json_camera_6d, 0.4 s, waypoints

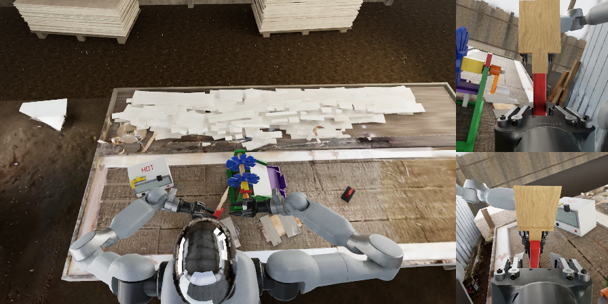R 15 262 1192, -93 14 34, 18 -62 76, 45. L -56 303 1238, 96 27 1, -16 62 -77, 22. Camera 1412, 2 -55 -84
{"right": {"position": [0.015, 0.262, 1.192], "rotation": [-0.318, -0.769, -0.554, 0.181, -0.623, 0.761], "gripper": 0.045}, "left": {"position": [-0.056, 0.303, 1.238], "rotation": [0.214, -0.740, -0.638, -0.164, 0.617, -0.770], "gripper": 0.022}}

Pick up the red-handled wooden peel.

{"right": {"position": [0.015, 0.262, 1.192], "rotation": [-0.318, -0.769, -0.554, 0.181, -0.623, 0.761], "gripper": 0.046}, "left": {"position": [-0.048, 0.302, 1.237], "rotation": [0.198, -0.742, -0.640, -0.170, 0.617, -0.768], "gripper": 0.000}}
